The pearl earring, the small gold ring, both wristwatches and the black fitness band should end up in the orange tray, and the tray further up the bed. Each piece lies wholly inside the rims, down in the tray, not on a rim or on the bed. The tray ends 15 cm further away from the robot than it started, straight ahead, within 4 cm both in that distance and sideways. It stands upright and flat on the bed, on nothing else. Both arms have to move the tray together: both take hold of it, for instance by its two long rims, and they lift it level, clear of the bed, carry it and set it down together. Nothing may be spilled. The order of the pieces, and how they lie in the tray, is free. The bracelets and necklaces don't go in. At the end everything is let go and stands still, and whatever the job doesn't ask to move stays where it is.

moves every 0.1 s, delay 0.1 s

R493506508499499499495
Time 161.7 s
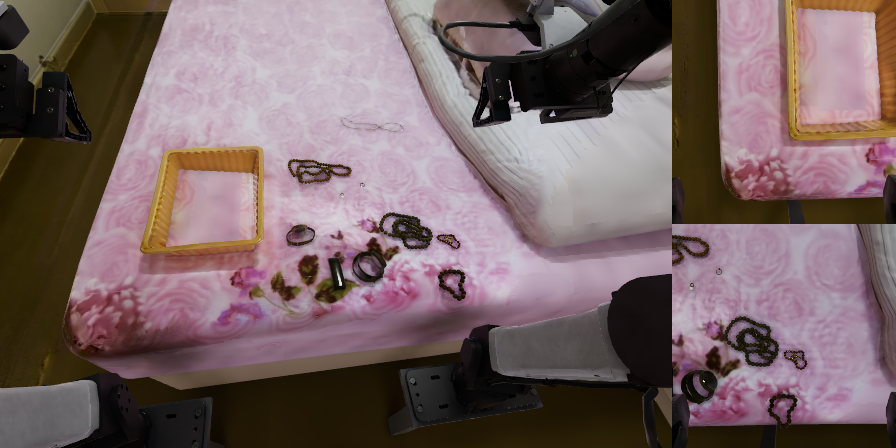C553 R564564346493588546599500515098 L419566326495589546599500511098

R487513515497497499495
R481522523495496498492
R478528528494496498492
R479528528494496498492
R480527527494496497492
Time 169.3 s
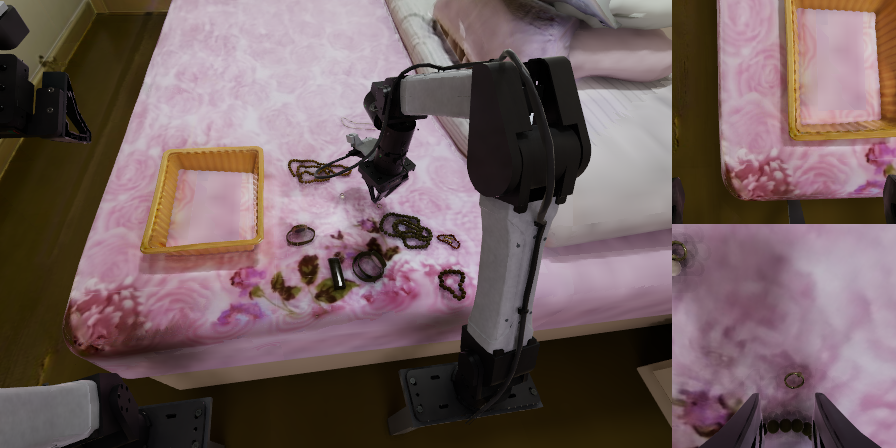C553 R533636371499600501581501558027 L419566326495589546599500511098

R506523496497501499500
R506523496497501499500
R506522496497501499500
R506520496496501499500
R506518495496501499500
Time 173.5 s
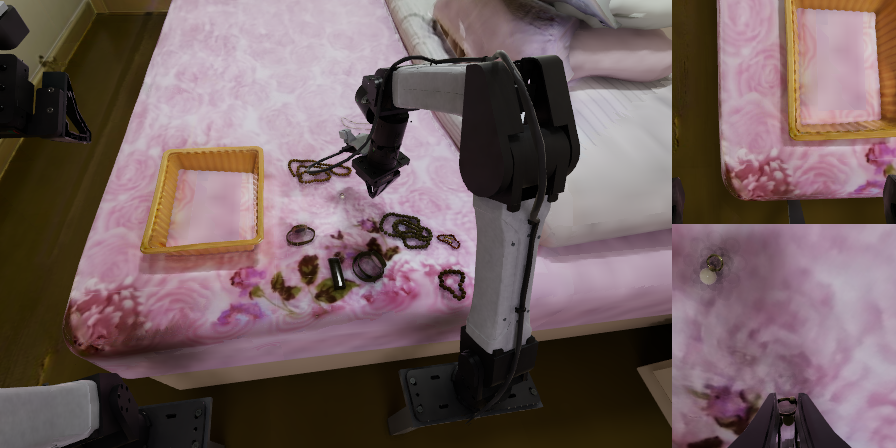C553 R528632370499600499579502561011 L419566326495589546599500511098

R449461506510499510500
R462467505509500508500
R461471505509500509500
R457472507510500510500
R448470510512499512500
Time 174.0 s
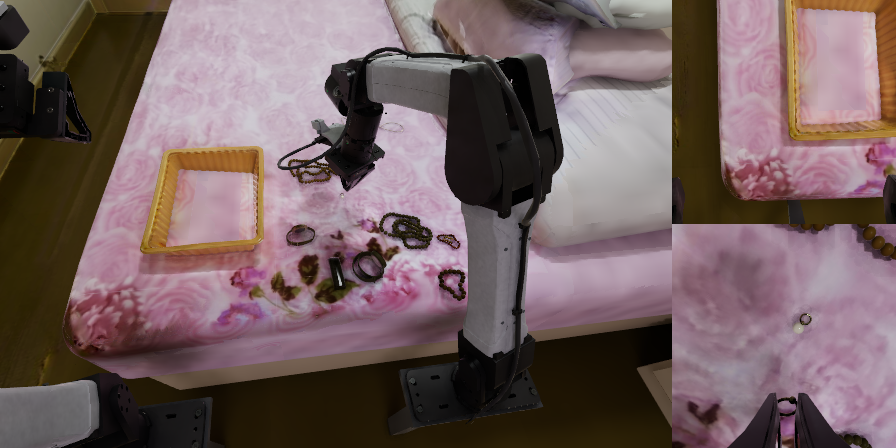C553 R514627370494600504577502564011 L419566326495589546599500511098

R455471510511499511500
R454474510510499511500
R453477511510500511500
R446478512511499512500
R455481509509499510500
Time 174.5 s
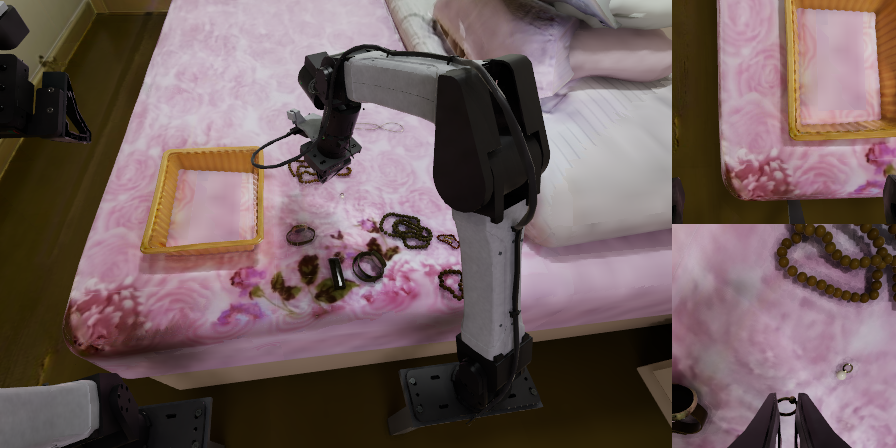C553 R500623372486598512575502567011 L419566326495589546599500511098

R454482508509498511500
R452482510510499511500
R445481512511498513500
R453480511510499511500
R452480510510498512500
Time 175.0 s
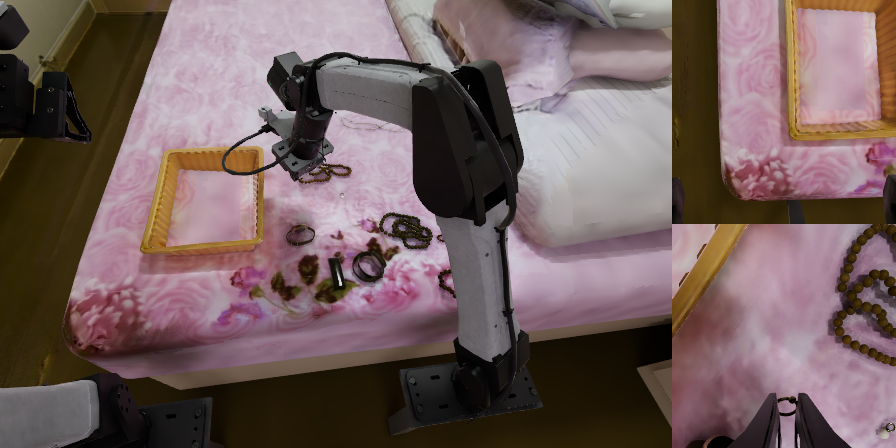C553 R485624373479596518571502570011 L419566326495589546599500511098

R450480511511499512500
R444480512512498513500
R453480510510498511500
R452481509510499512500
R451480511510499512500
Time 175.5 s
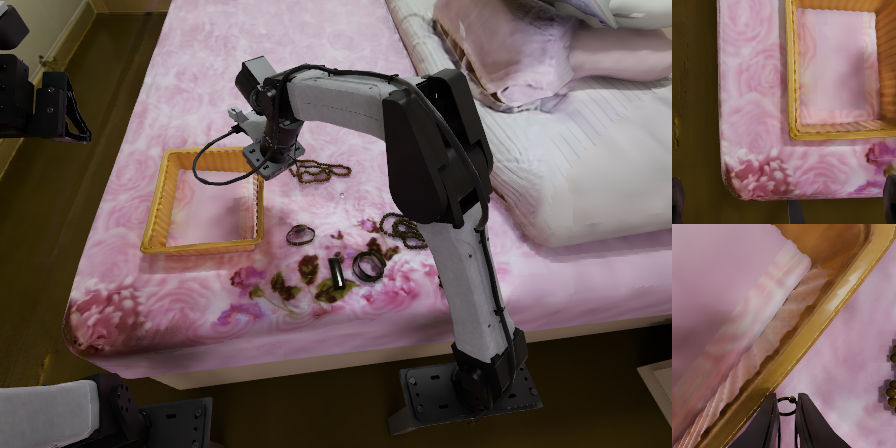C553 R471625373471593523568503574011 L419566326495589546599500511098

R444481513512499513500
R453480510510499511500
R452482508510499511500
R451483510510499511500
R444484513511499513500
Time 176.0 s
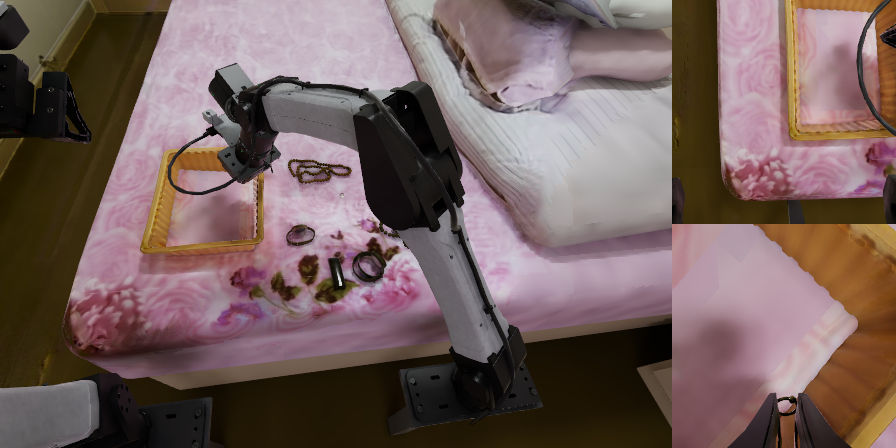C553 R457627375464589528565503576011 L419566326495589546599500511098

R455483509510500511500
R457488507509500511500
R458490508509500510500
R455492511510500511500
R463489509509500510500
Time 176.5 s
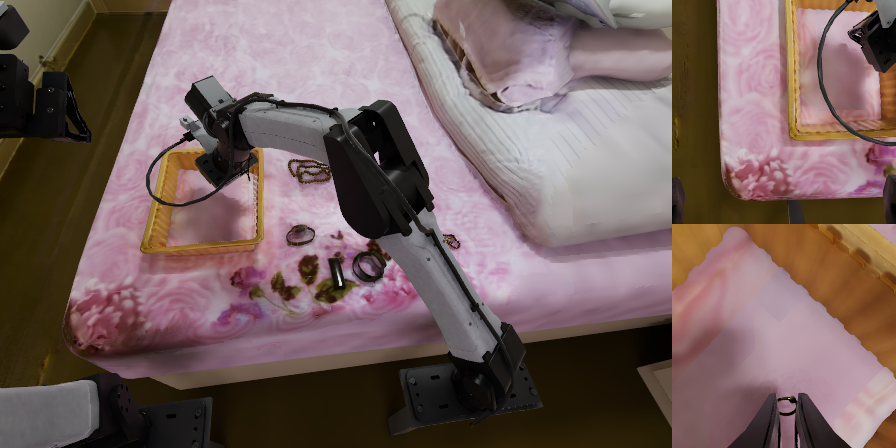C553 R445632376459585532563501578011 L419566326495589546599500511098

R471491506507500509500
R475488506507501509500
R477488508507501510500
R478489507506501509500
R480491504505501508500
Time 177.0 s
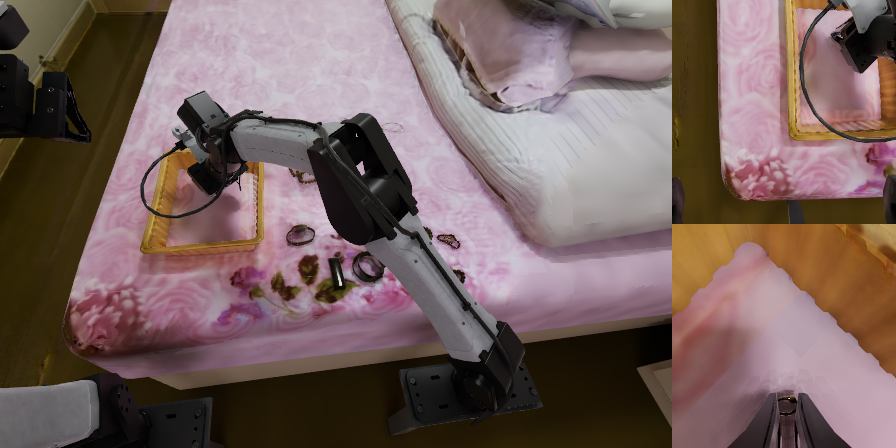C553 R439637377456583534562501579011 L419566326495589546599500511098

R482494502504501506500
R484494501504501506500
R485494501504501506500
R486494501504501506500
R486492502504501506500
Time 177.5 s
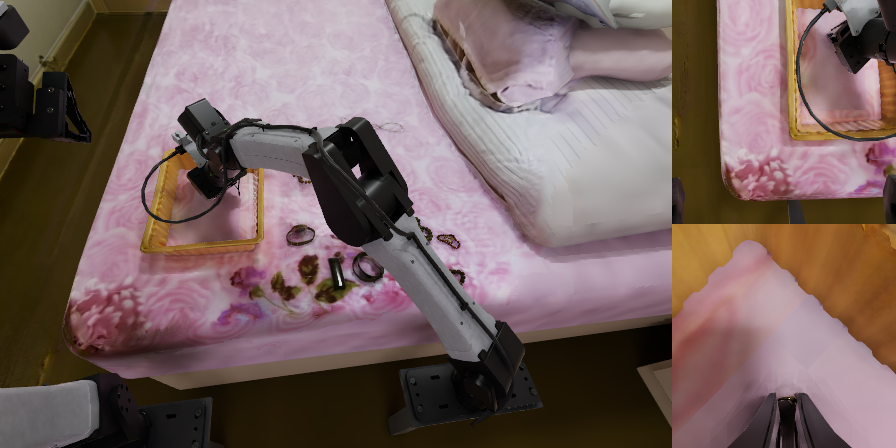C553 R438640378454582535562501579011 L419566326495589546599500511098

R487492500503501505500
R488492500503501504500
R489492499502501504500
R489492499502501504500
R489492499502501504500
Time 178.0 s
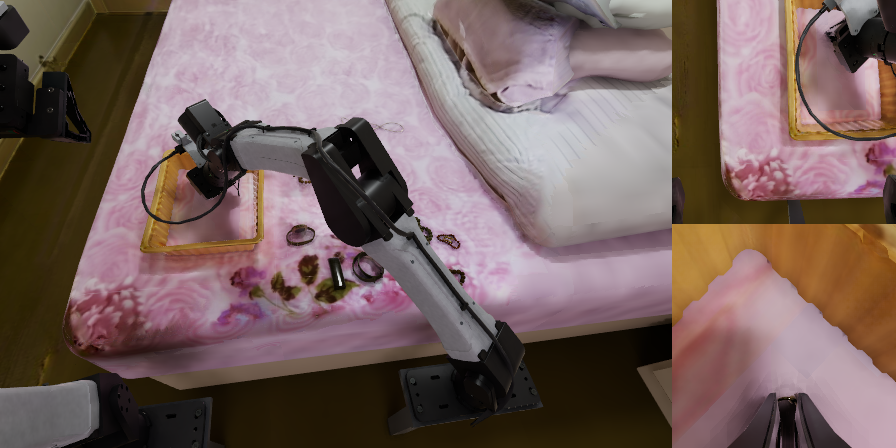C553 R437640378453580536562501578011 L419566326495589546599500511098

R490492499502500503500
R492493500502500503500
R495493502
R498493503
R499494503
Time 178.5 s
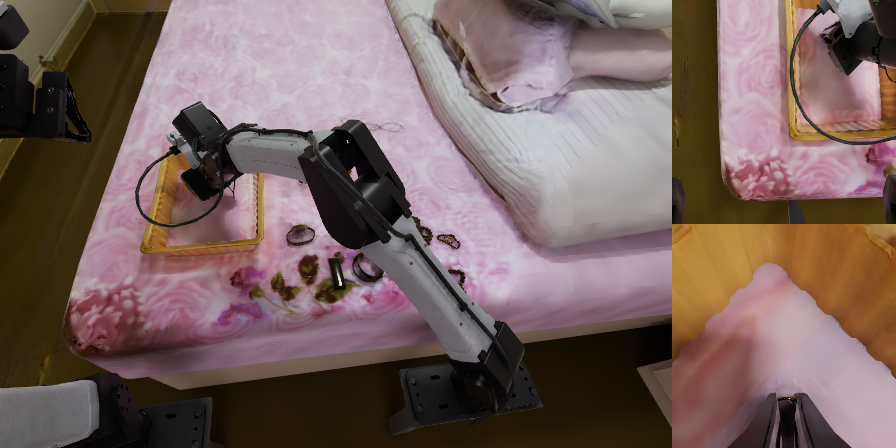C553 R435639377451579537562501578011 L419566326495589546599500511098

R500495502
R500496502
R500496502
R501496502
R501496502
R500496501
R500496501
R500497500
R500497501
R499497500
R500497500
R500497500
R500497500
R499497500
R499497500
R500497500500500500514
R500497500500500500513
